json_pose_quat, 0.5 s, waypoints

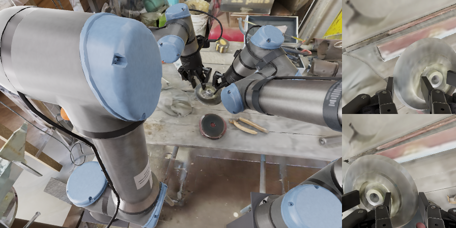R 422 -83 108, 10 28 -95, -33 -90 -30, 39. L 454 6 114, -11 -28 -95, -33 -90 30, 39. Camera -114 9 764, 54 12 -83, 13 -99 -6
{"right": {"position": [0.422, -0.083, 0.108], "rotation": [0.150, -0.973, 0.173, -0.027], "gripper": 0.039}, "left": {"position": [0.454, 0.006, 0.114], "rotation": [0.149, 0.973, -0.174, -0.028], "gripper": 0.039}}

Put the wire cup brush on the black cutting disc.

{"right": {"position": [0.391, -0.087, 0.111], "rotation": [0.153, -0.973, 0.171, -0.029]}, "left": {"position": [0.421, -0.004, 0.114], "rotation": [0.152, 0.972, -0.174, -0.031]}}
